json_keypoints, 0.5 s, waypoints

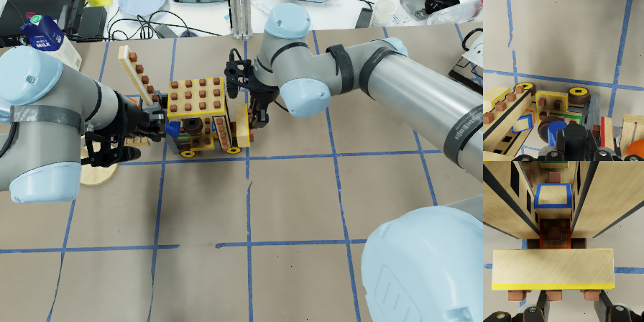R 622 -23 106, -1 23 -97, 100 2 0, 46. L 519 189 222, 26 -24 -94, -2 97 -25, 21. Camera 177 -20 802, 42 4 -91, -2 -100 -5
{"right": {"points": [623.5, -50.9, 222.7, 589.7, -24.2, 106.0, 655.3, -22.7, 105.8]}, "left": {"points": [488.3, 217.2, 334.3, 518.9, 208.7, 216.7, 519.9, 169.1, 227.0]}}

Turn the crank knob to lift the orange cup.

{"right": {"points": [624.9, -39.5, 218.7, 611.0, -9.4, 102.7, 636.3, -8.5, 102.6]}, "left": {"points": [488.0, 225.0, 336.0, 518.9, 208.5, 220.8, 519.4, 188.9, 225.5]}}
